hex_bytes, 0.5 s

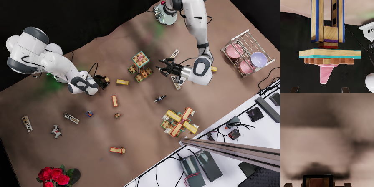R -292 1310 418, 54 73 41, -61 0 79, 58. L 125 1045 452, -88 24 41, -43 -1 -90, 49. Camera 1329, 0 97 23, 100 0 0

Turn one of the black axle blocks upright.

70C7FA6F07F483A7EBCB180080080080080080072C
